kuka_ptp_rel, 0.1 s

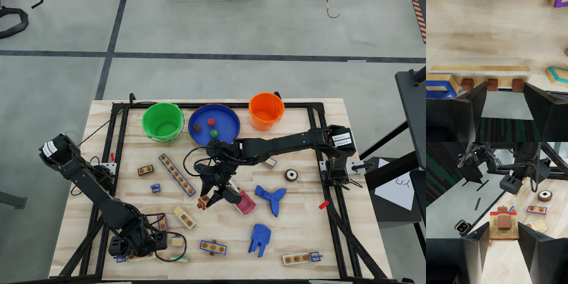R joints 0 111 82 -12 -45 -8, -117 44 193, -70 55 -46, 71 62 -34, 31. L joints -46 90 49 -29 15 -145, -269 264 64, -42 -4 -90, 10 -99 0, 45. Camera -297 9 1021, 43 1 -90, -1 -100 -2

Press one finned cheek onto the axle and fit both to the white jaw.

R: PTP_REL {A1 -0.59, A2 -0.61, A3 -2.64, A4 3.84, A5 0.18, A6 3.56}
R: GRIP(15.2)
L: GRIP(28.9)
